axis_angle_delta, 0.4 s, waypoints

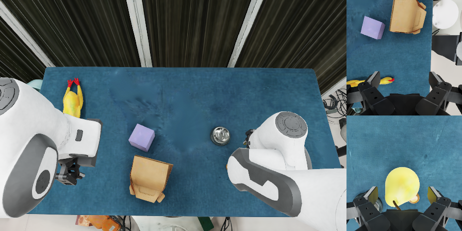R 410 -239 76, 1 0 -100, -100 -3 -1, 85. L 335 246 310, 0 1 -100, -100 2 0, 85. Camera 215 13 890, 38 2 -92, 4 -100 0

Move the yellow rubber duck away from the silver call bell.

right position: 0.3 0.0 -2.2; rotation: -0.18 0.77 0.61 0.1
